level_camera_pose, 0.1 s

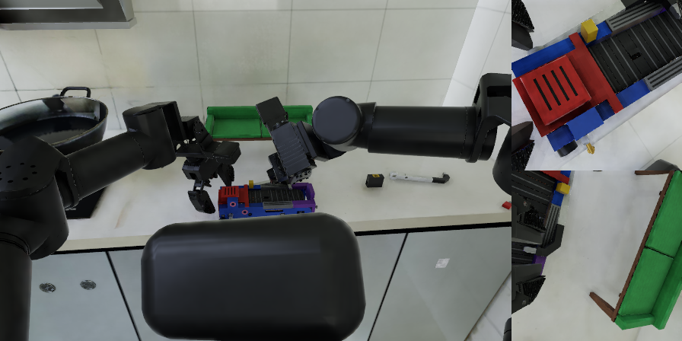R 82 450 661, 7 69 72, 93 -31 21, 25. L -89 546 672, 32 94 11, -42 25 -87, 79. Camera 562, 0 55 83, 100 0 0
R521612415507569572593469521025 L478637418532594511458525413079

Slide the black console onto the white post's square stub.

R523610415505569572586459532033 L478637418532594511458525413080
